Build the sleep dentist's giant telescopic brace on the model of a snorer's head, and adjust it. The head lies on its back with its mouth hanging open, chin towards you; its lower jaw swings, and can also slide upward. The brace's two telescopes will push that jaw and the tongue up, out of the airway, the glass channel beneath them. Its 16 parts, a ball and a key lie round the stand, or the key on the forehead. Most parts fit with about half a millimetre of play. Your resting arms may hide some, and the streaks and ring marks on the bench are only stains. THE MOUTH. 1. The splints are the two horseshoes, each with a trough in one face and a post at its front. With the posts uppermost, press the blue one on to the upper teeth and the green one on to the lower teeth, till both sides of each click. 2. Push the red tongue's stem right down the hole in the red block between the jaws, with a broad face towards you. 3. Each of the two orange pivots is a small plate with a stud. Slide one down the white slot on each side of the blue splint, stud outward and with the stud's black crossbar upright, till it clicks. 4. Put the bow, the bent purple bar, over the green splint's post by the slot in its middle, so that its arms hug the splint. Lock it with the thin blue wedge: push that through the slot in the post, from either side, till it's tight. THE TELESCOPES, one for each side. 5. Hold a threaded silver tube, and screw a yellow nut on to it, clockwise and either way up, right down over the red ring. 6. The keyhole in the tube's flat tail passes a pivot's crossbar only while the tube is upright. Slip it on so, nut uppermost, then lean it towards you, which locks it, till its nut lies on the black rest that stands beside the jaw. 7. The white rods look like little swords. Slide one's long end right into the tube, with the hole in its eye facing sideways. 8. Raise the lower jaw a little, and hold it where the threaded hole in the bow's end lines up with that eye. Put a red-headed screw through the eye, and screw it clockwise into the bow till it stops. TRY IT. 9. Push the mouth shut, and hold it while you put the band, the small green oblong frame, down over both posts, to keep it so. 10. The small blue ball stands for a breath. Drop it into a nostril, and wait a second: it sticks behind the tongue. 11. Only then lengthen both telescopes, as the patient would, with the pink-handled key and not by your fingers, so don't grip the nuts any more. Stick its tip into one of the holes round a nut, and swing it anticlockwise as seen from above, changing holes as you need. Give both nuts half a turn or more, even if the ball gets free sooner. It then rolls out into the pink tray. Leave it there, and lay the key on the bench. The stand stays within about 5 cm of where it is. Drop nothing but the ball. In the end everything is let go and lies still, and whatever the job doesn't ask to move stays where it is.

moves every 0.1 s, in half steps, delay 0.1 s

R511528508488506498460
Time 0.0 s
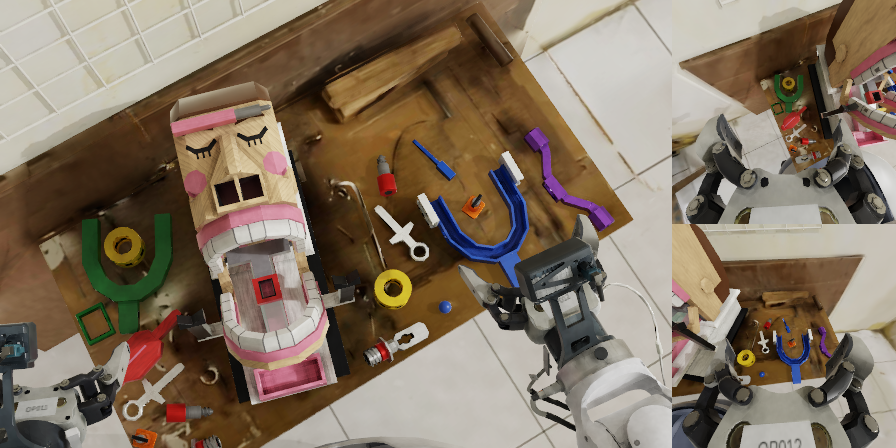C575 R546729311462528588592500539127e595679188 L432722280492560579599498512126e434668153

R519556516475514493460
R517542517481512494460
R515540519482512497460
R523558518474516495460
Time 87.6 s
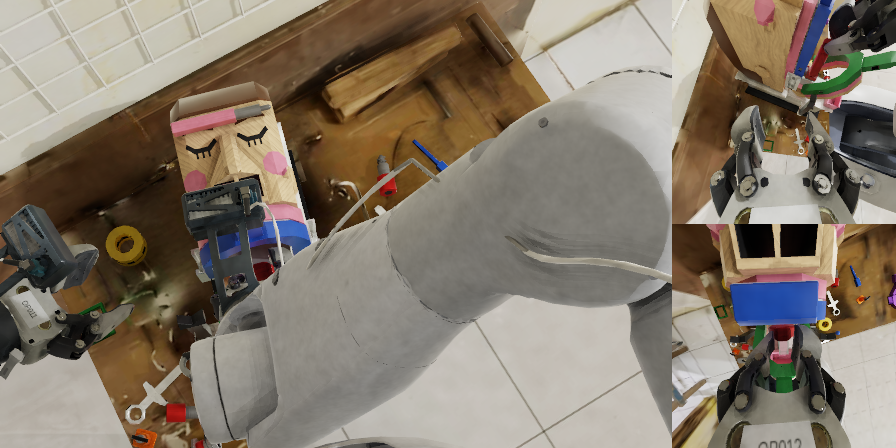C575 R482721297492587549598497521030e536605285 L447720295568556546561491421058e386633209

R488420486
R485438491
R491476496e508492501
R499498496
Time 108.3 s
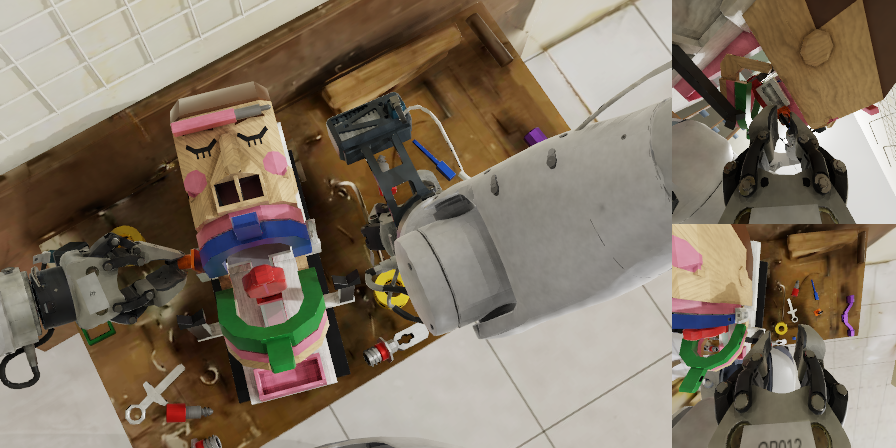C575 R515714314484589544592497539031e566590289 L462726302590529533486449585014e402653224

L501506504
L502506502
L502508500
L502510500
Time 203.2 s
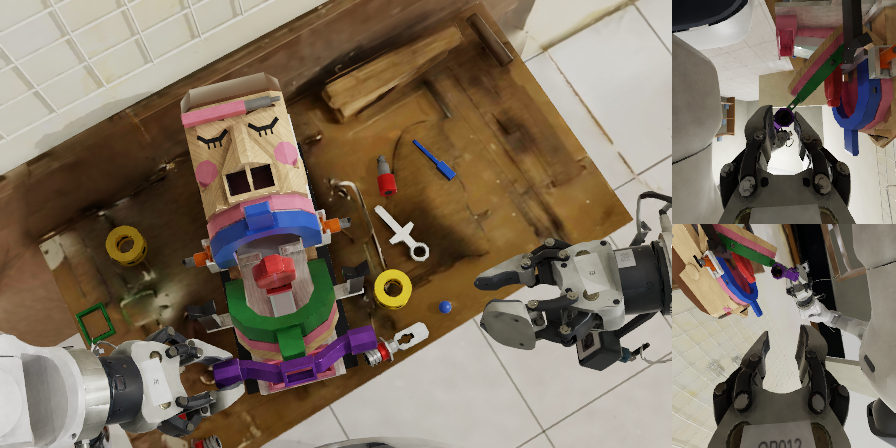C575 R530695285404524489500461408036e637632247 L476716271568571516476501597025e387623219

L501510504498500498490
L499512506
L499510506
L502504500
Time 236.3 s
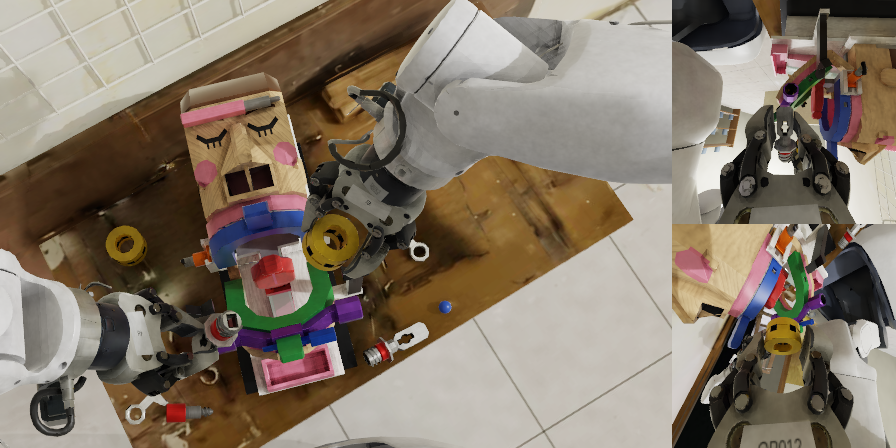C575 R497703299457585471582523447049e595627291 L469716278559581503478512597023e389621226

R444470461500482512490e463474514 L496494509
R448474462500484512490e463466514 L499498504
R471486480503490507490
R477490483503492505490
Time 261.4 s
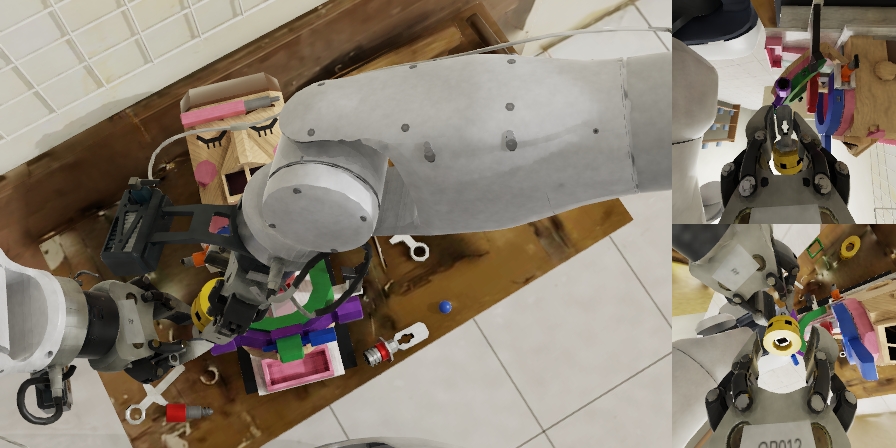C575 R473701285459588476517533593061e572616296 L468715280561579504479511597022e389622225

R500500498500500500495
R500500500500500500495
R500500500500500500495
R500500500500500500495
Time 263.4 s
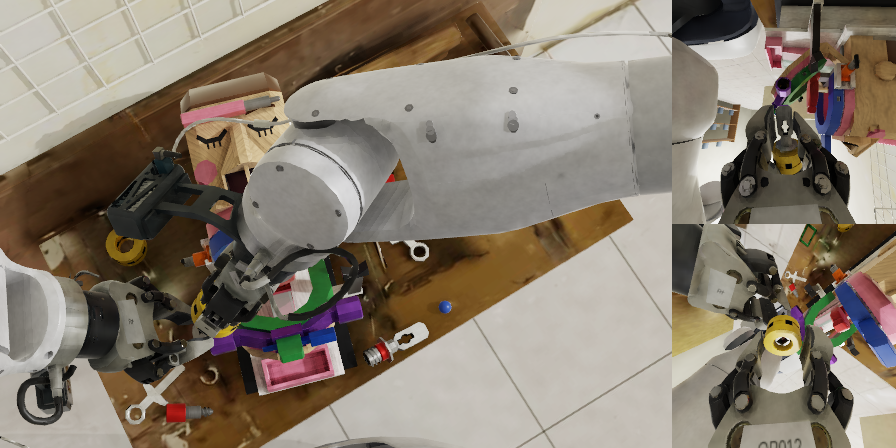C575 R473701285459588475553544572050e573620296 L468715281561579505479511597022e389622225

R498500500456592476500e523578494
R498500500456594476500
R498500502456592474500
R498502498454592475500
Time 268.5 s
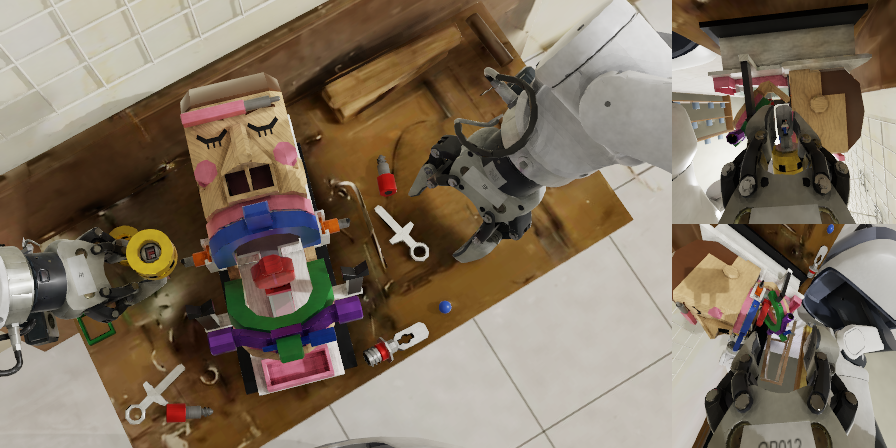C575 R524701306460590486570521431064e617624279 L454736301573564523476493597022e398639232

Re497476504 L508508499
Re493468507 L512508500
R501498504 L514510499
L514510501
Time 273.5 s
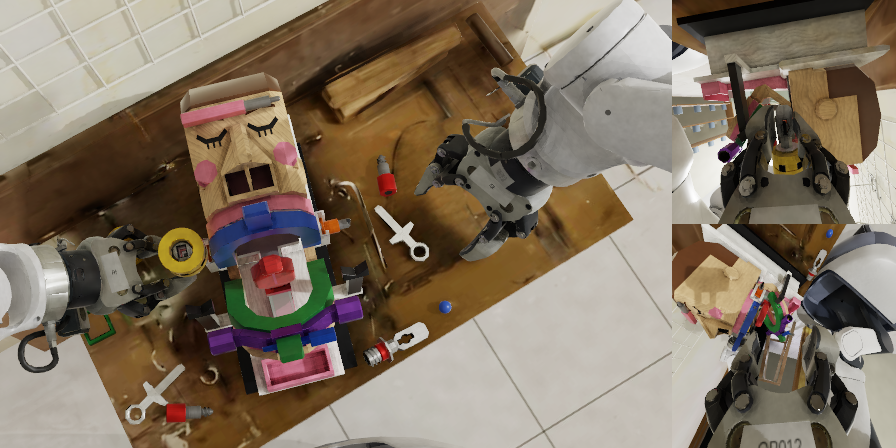C575 R525701306460590486570521432064e616617279 L461739304573562528479482596022e401643232

L504498503535500508490
L504496503535500508490
L502496502533500508490
L502496500533500508490
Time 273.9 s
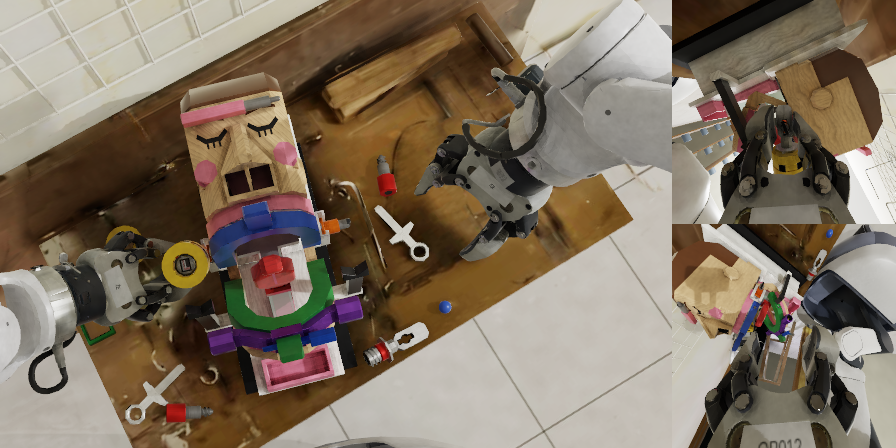C575 R525701306460590486570521432064e616617279 L461739305570559542480460589022e398644228

L502496500535500508490e495518473
L502496500535502508490e497520473
L504496501533500506490
L502496502533500506490
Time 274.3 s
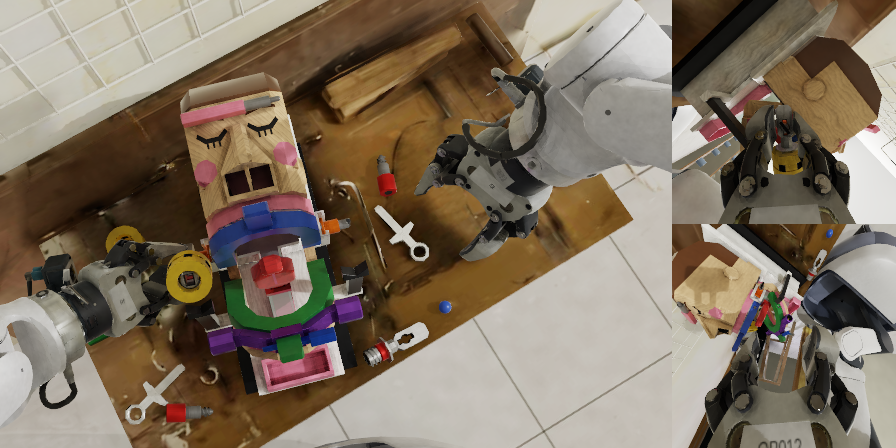C575 R525701306460590486570521432064e616617279 L460738306566550556484437576022e397646224

L502496500533500506490
L502496500535500508490
L502498500535500508490
L502498500533500508490
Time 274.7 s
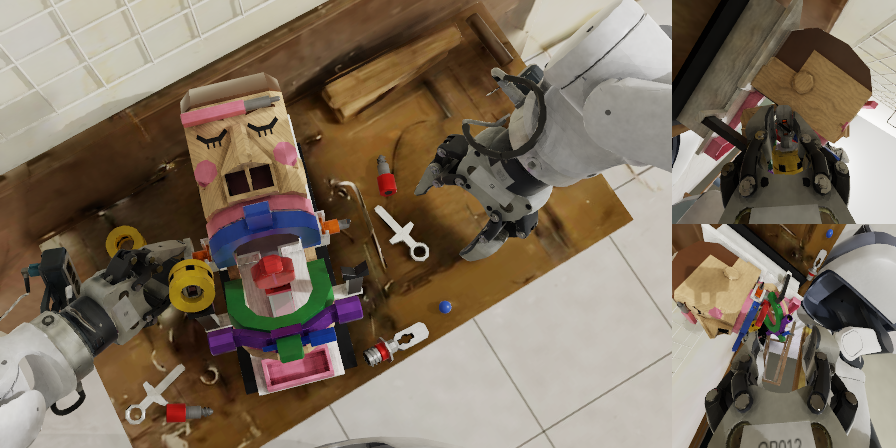C575 R525701306460590486570521432064e616617279 L460736307563538568488419557022e398650221

L502500500533500510490
L502502498519500506490
L503504496e503510492
hold
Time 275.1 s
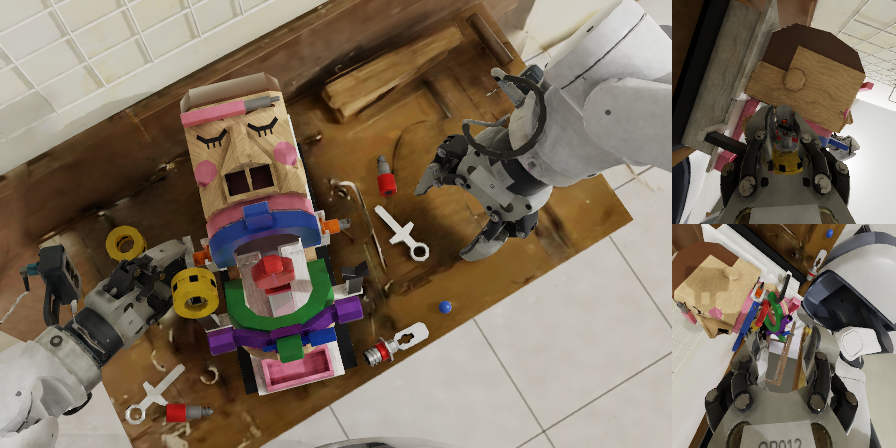C575 R525701306460590486570521432064e616617279 L460736307561528574492409541022e400654221

hold
hold
hold
R500500500500500500472 L502500498500502500514
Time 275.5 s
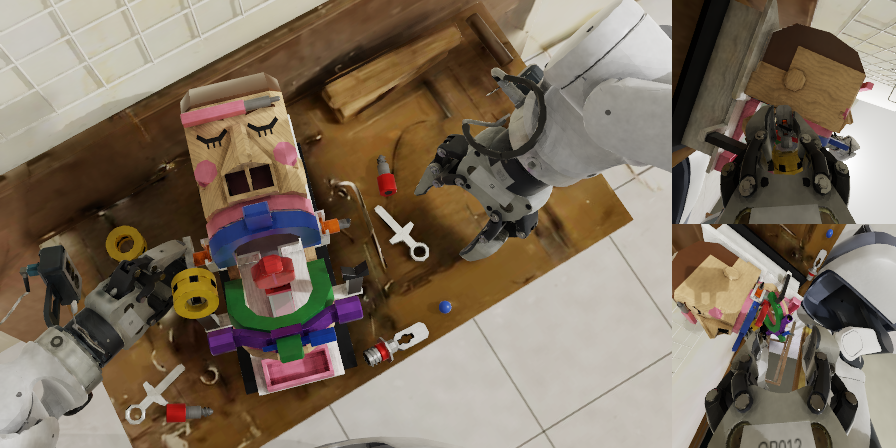C575 R525701306460590486570521432064e616617279 L460736307561528574492409541022e401654220

R500500500500500500472 L502500498500502500513
R500500500500500500482 L500500500498500500510
hold
hold
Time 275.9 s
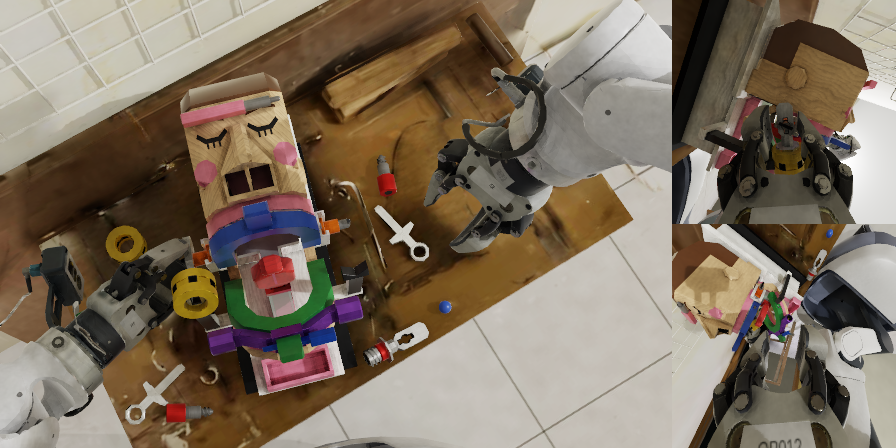C575 R525701306460590486570521432037e616617279 L461736307562528573492410542033e400654220

L495500503
L495500503
R499528494499506496500 L475498493
R500558488500510490500 L456496484498496500500
R502576476499510486500 L443498479496494499500
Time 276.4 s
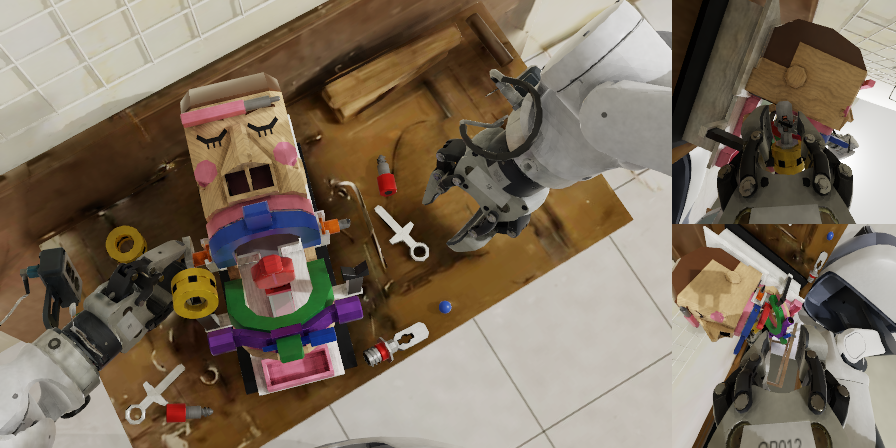C575 R525704306461591488569521430037e615618280 L458736306562529573492410542034e400653219

R502548480498504491500 L468500486
R501548482497504493500 L482506497492492497500
R501562484500508490500e472504519 L489512504487486494500
R504576476499510486500e465510524 L486516501485482493500
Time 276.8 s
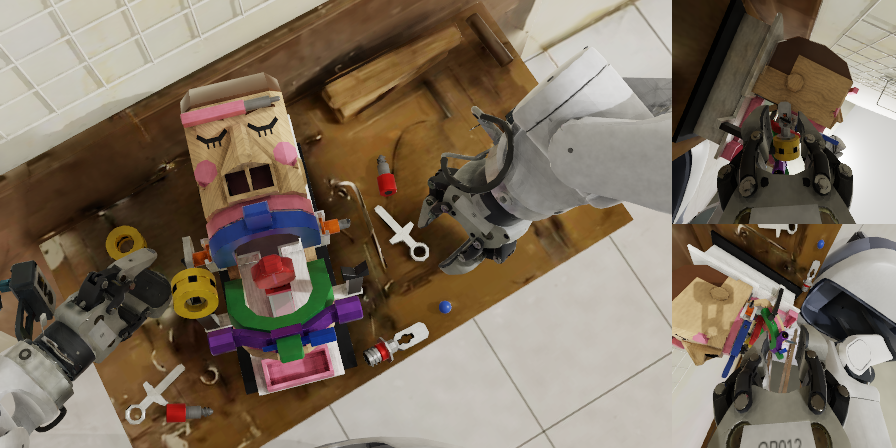C575 R525716303466594490566516427037e612620283 L452736304559531575488412546034e397652216

R505548485499506492500 L490510500491488496500
R503548486499506492500 L492510501491490496500
R503562486500510490500 L489514504487486494500
R502576476498510487500 L489516504485482493500
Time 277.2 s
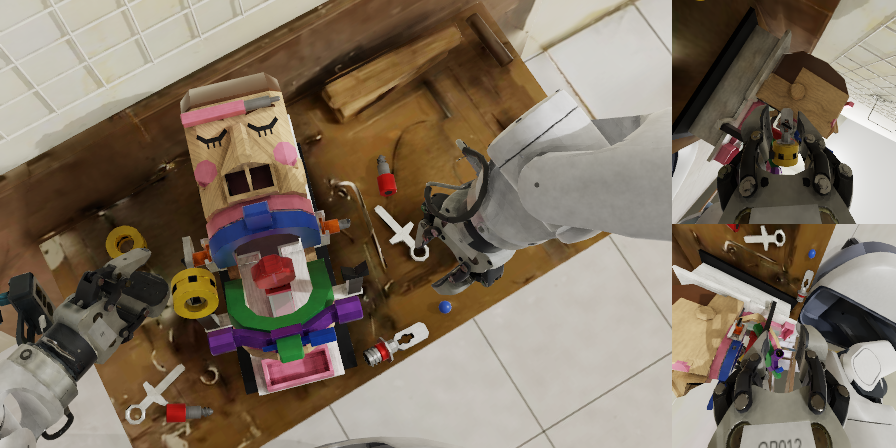C575 R525727301472596493562512423037e606622286 L450739305553535577480417551034e397652215

R503548482498506491500 L494510501491488496500
R503546484498506491500 L496510501491490494500e500508488
R502560488500510490500 L489516504485484493500e502508488
R502576478500510488500 L485516505483482493500
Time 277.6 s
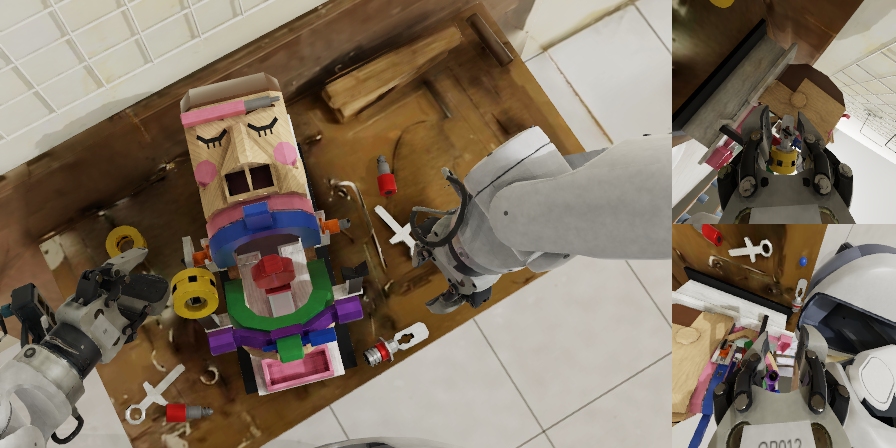C575 R525737298478597494558508419037e601627289 L449741305547540579471422556034e397653214

R503548482499506492500e483538503 L493508503491490496500
R503548482498506491500e484540499 L491510502491488496500
R501560486500508490500 L489516502487484494500
R500574478500510488500 L491516502485484491500
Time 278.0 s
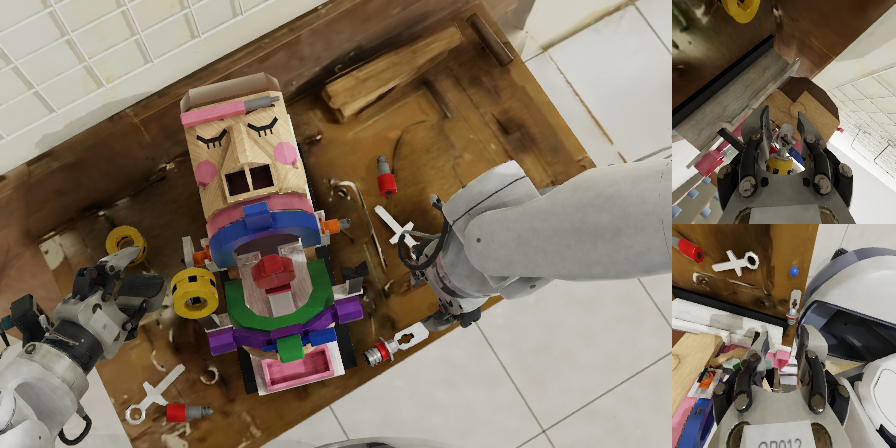C575 R526749295484599495554505416037e596635290 L447744306541545579463429559034e397653213

R501546484499506492500 L495510503491490494500
R503548484498506491500 L497508504491490496500
R503562486500510490500 L495514503485486493500
R502574478500510488500e466562488 L495516505485484491500
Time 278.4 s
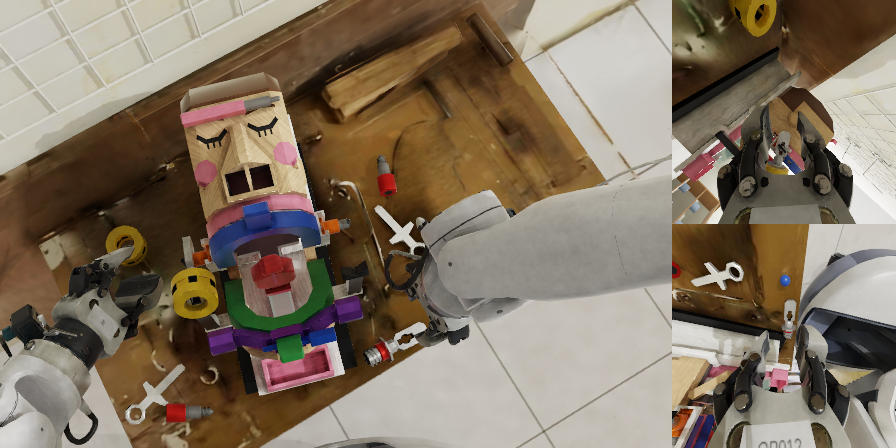C575 R526760292490599496550501413037e590642290 L445746307536550579454436562034e397654213

R503546484499506492500e484542489 L497510504491490494500
R498518491 L495514503487486494500
L489520506479476492500
L490522508477474490500
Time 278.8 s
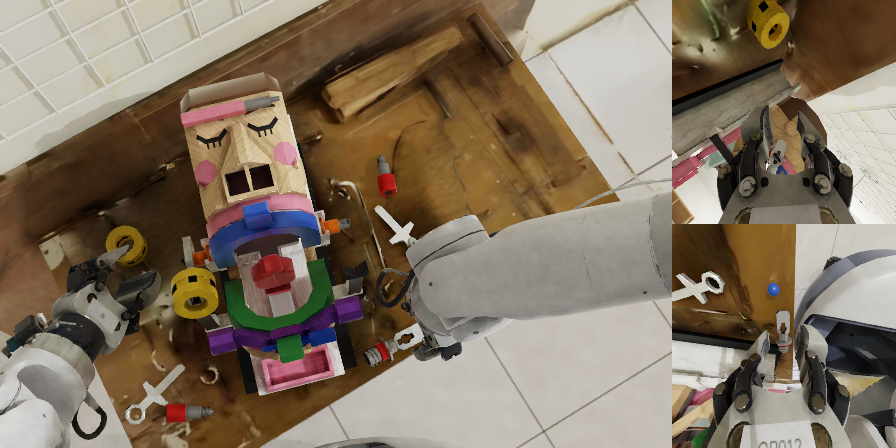C575 R526767290495600496547499412037e586649289 L443749307529557577444445562034e398654214

L492522509478476488500
L488524508476474487500e513516498
L486524508476474487500e514518499
L488522508478474488500
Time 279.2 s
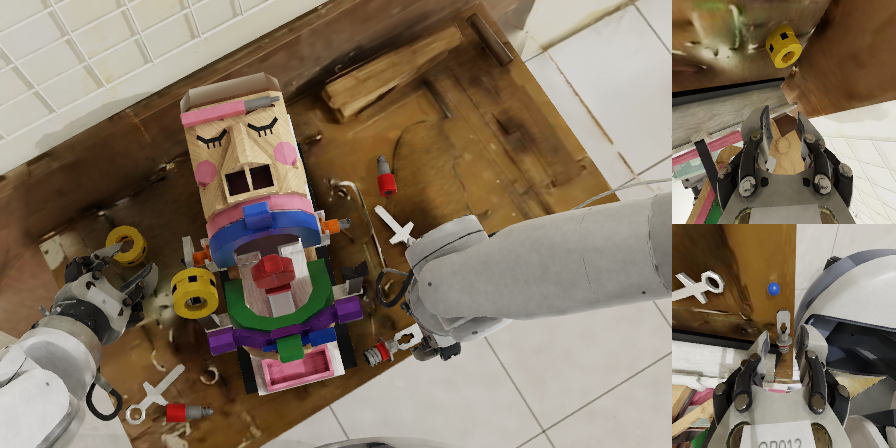C575 R526767290495600496546499411037e586649289 L441754309521568571429461558034e400656215

L486522508477474490500
L488524508476474489500
L488522510476474487500
L485520514478474488500
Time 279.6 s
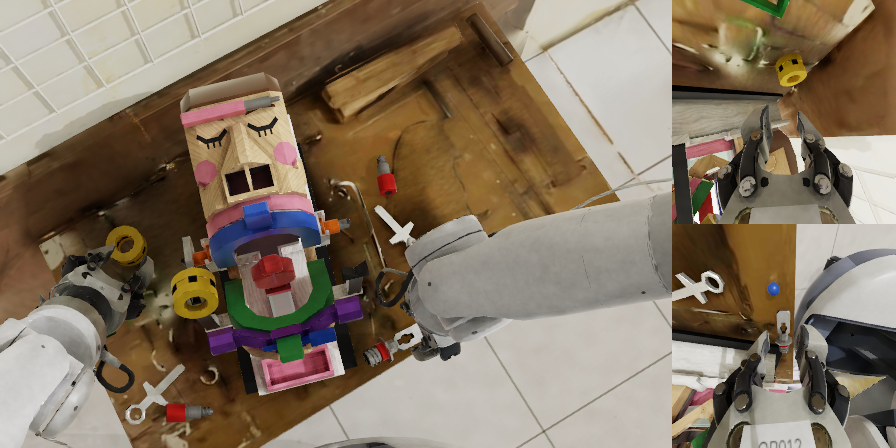C575 R526767290495600496546499411037e586649289 L439759309515578561416477549034e403659217

L483520513477474490500
L490512508487484495500
L492510509491486496500
L491514504487484494500
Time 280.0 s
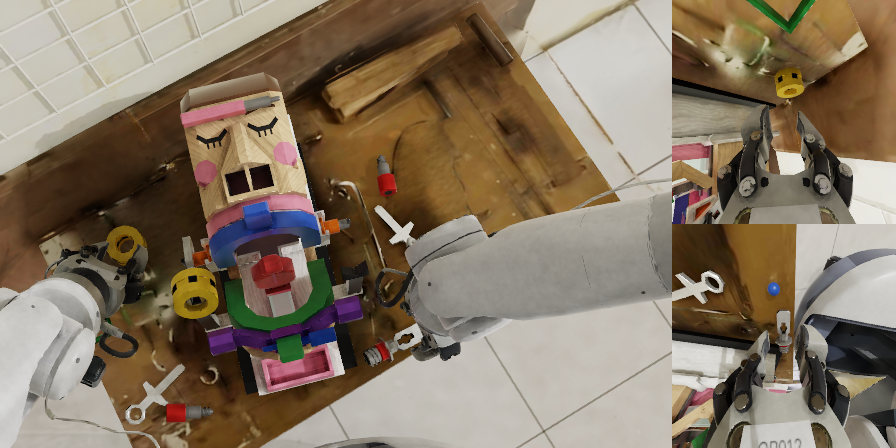C575 R526767290495600496546499411037e586649289 L437762311511585552408489538034e407660220

L490514508485484493500
L495506507492490497500
L495506507492492497500
L495510503489488494500
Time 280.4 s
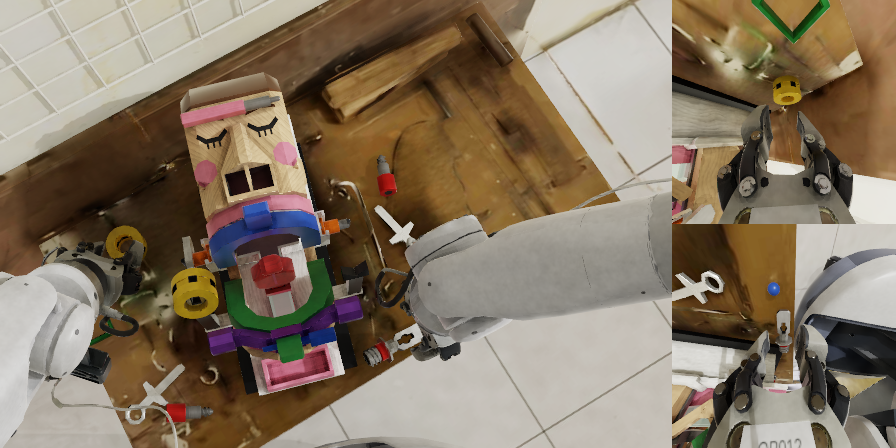C575 R526767290495600496546499411037e586649289 L435765311510588546405495530034e409661223

L493510507489486494500
L493510507489486494500
L495506505492492497500
L497502504
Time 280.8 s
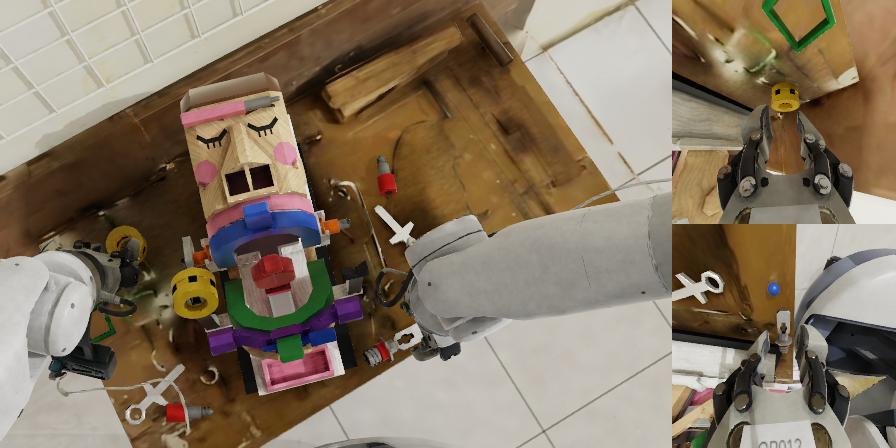C575 R526767290495600496546499411037e586649289 L434767312510591540403501522034e412662225

hold
hold
hold
hold
L502500500500500500528
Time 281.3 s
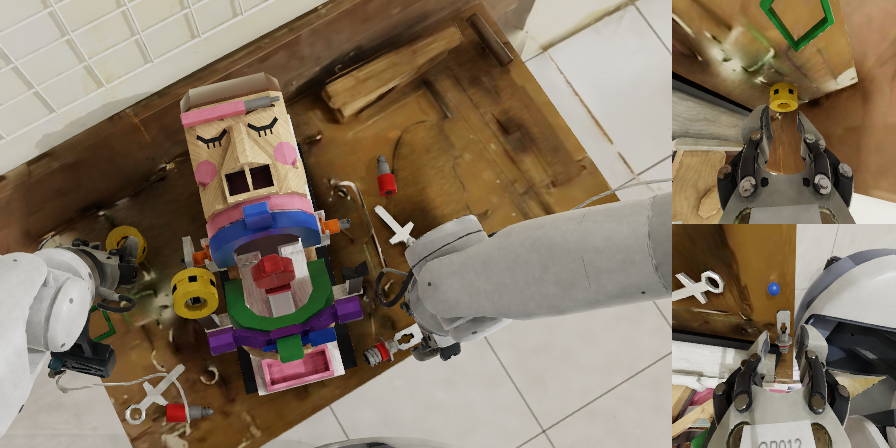C575 R526767290495600496546499411037e586649289 L434767312510591540402501522034e412662226

L500500500500500500528
L500500500500500500518
hold
hold
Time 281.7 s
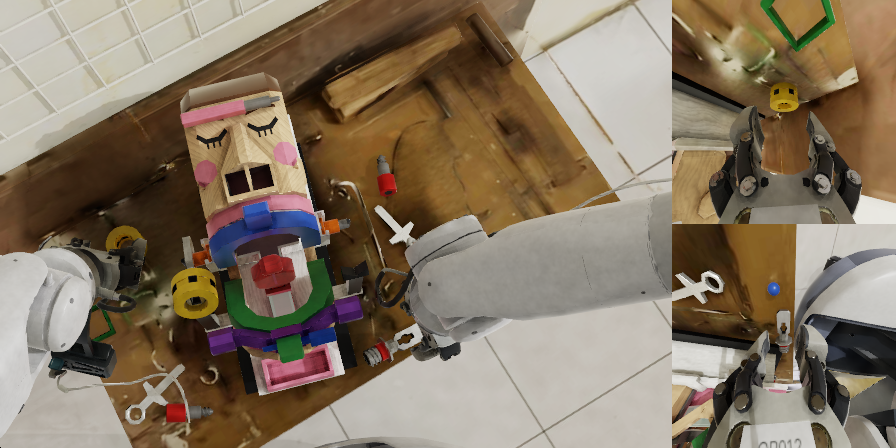C575 R526767290495600496546499411037e586649289 L434767312510591540402501522061e413662226

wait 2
R496516497 L502516509
R492530497 L505528515
R491534494500498502500 L505530515
R495524495 L500522510
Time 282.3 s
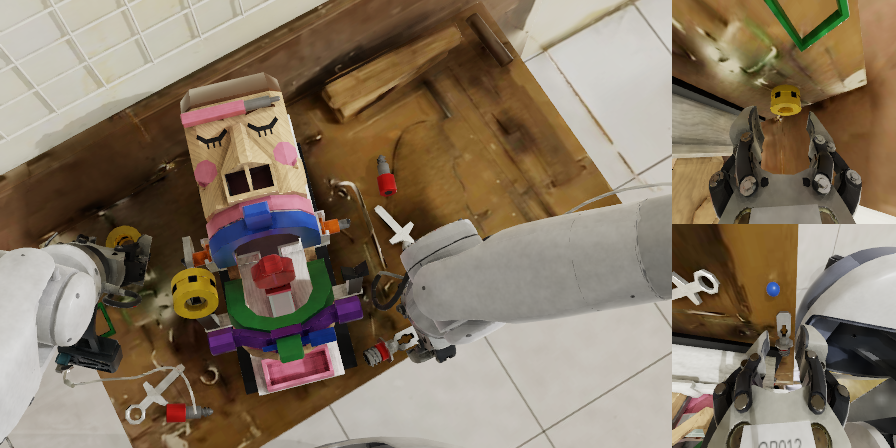C575 R524772289494600496547499412037e583651288 L435771315511591540402502522061e417664229

R499520496 L497520508
R498520498 L499518508
R498518498 L499516506
R500516498 L499514504
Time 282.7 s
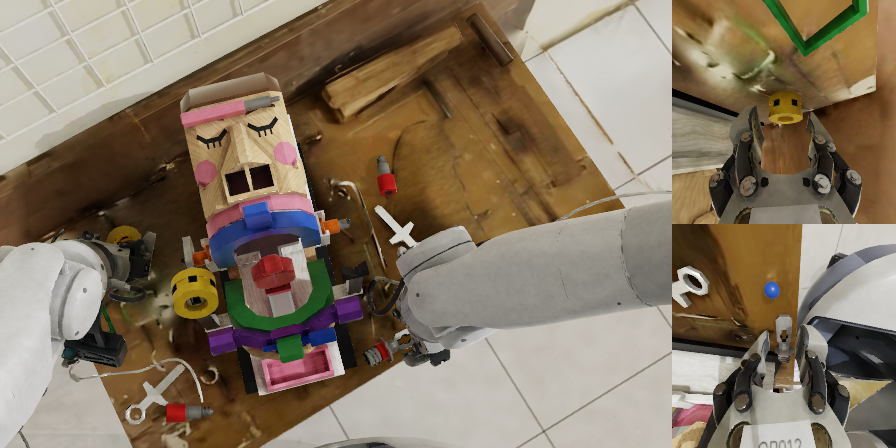C575 R524775289494600496547500412037e582654288 L435774316511591540402502521061e422665231

R500514498 L499514504
R500514498 L499514504
R498514498 L499512506
R500510498 L498506502
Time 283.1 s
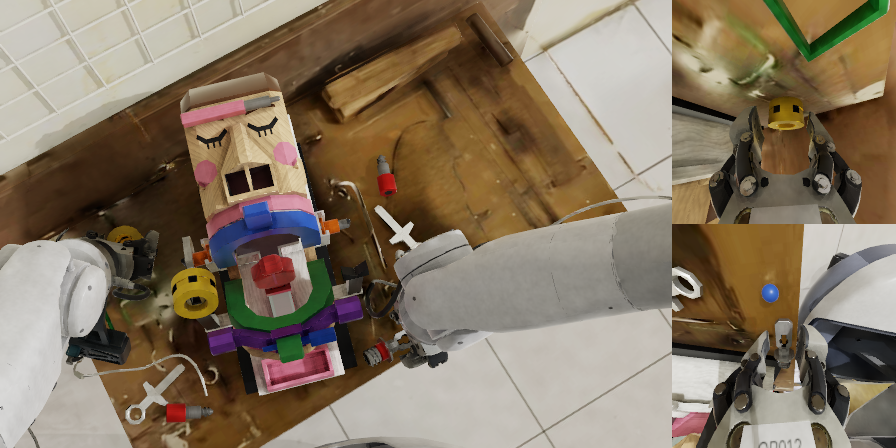C575 R523777289494600496547500412037e580655287 L436776317511591540402502521061e425665234

R502504498
hold
L494502499
L494502499
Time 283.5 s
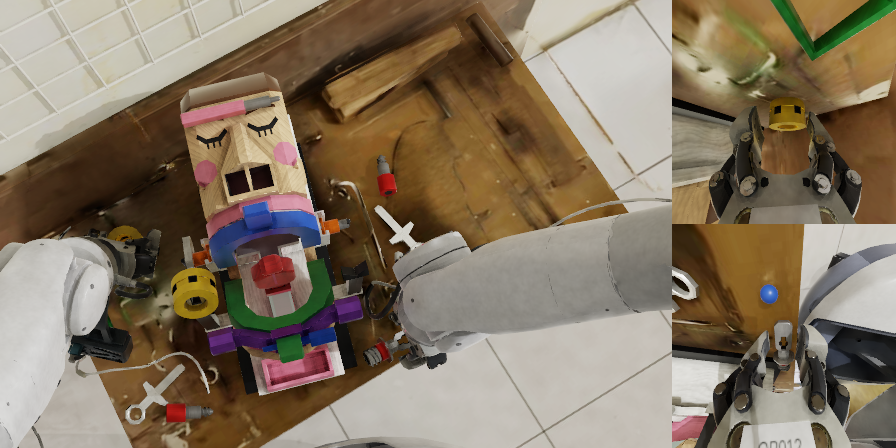C575 R523778289494600496547499412037e580656287 L436777317511591540402502522061e427666234

hold
hold
hold
R500500500500500500472 L502500500500502500473
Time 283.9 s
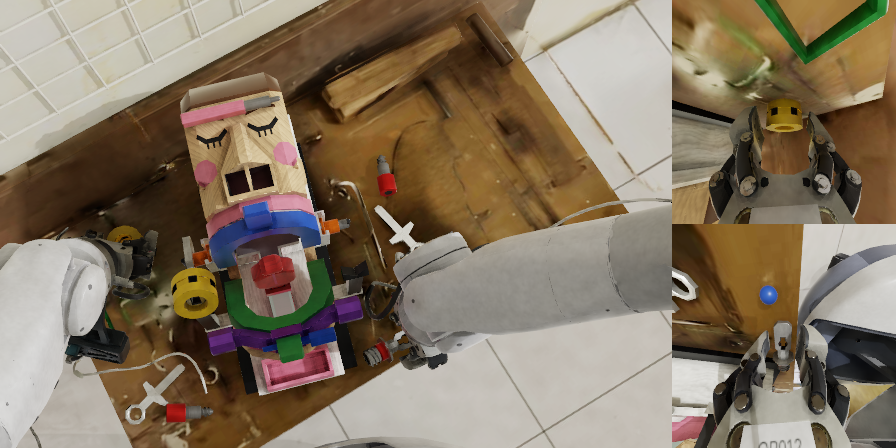C575 R523778288494600496547499412037e580656287 L435777317510591540402501521061e427666234

R500500500500500500472 L502500500500502500473
R500500500500500500483 L500500500500500500482
R500500500500500500488 L500500500500500500485
R500500500500500500488 L500500500500500500485
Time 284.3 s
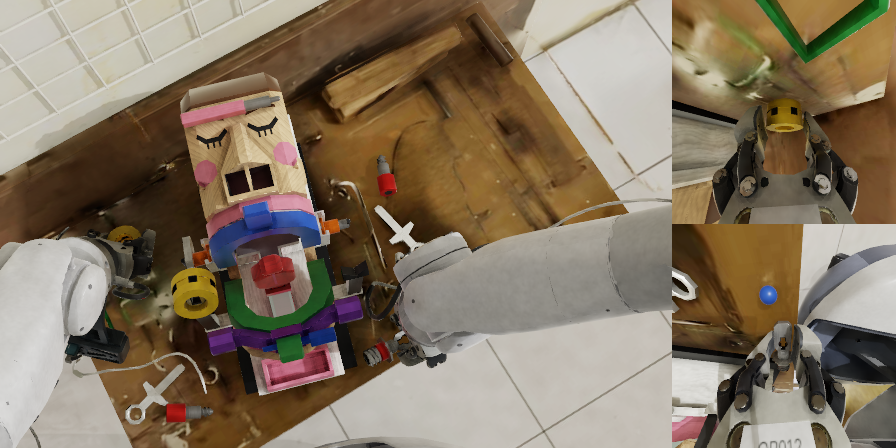C575 R523778288494600496547499412022e580655287 L435777317510591540403501522050e426665234

R500500500500500500488 L500500500500500500485
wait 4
R502468500 L499470486
R502436500 L495438473
R493414495499496506490 L505416462505500495490
R483406483499492514490 L524410460508500491490
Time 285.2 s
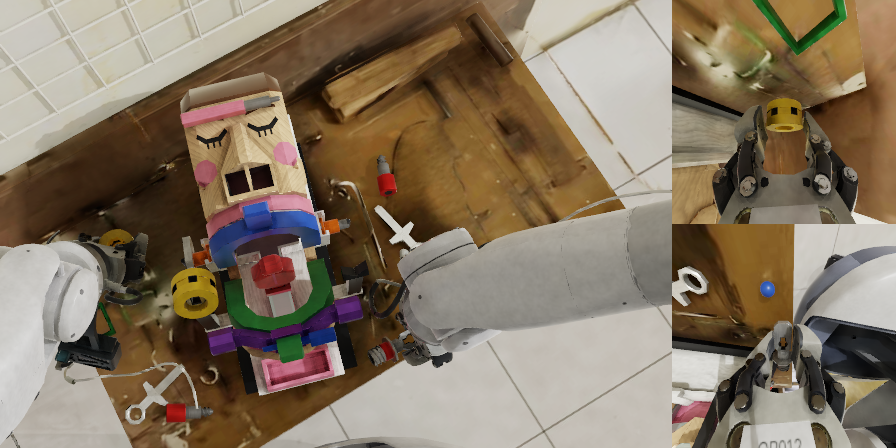C575 R524768288493600496548500412022e586651288 L434767313510591541402501522050e414663226

R479404470498490520490e570466493 L539408454510502490490
R474404463498488524490e574472485 L541406453512502488490e442482418
R470400462495488526490 L542404451512502488490e452484418
R467398468495490526490 L539402452512500488490
